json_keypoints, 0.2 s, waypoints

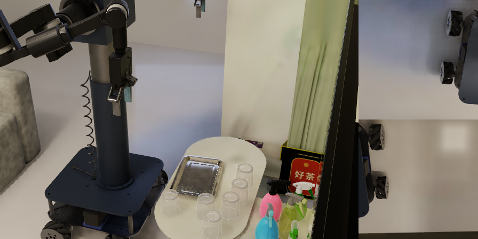R 345 -493 592, -2 0 -100, 1 -100 0, 84. L 346 493 598, 0 0 -100, 7 -100 0, 84. Base. Camera 960 -1815 1408, -26 82 -51, 95 30 0
{"right": {"points": [348.0, -493.2, 711.7, 344.8, -440.4, 592.0, 345.4, -544.8, 591.5]}, "left": {"points": [345.3, 492.0, 717.5, 349.2, 440.4, 597.3, 342.2, 544.6, 597.7]}, "base": [0.0, 0.0, 0.000]}

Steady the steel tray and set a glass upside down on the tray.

{"right": {"points": [347.9, -493.1, 711.9, 344.8, -440.3, 592.1, 345.5, -544.7, 591.6]}, "left": {"points": [345.4, 491.9, 717.5, 349.2, 440.4, 597.3, 342.2, 544.6, 597.7]}, "base": [7.9, 5.6, -0.002]}
